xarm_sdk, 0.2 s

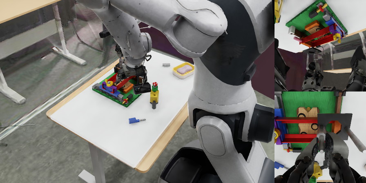R 491 -50 177, 26 -1 -97, -1 -100 1, 10. L 308 124 202, 28 -23 -93, 63 78 -1, 108. Camera -219 846 883, 43 -64 -64, -83 -56 0
right.set_servo_cartesian([490.9, -50.1, 176.6, 179.5, -15.1, -0.3])
right.set_gripper_position(73)
left.set_servo_cartesian([307.5, 123.6, 202.5, -179.6, 21.3, 141.1])
left.set_gripper_position(762)

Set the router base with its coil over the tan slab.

right.set_servo_cartesian([481.2, -15.3, 175.4, 179.9, -15.0, -0.4])
right.set_gripper_position(0)
left.set_servo_cartesian([307.2, 123.3, 202.5, -179.6, 21.3, 141.1])
left.set_gripper_position(771)
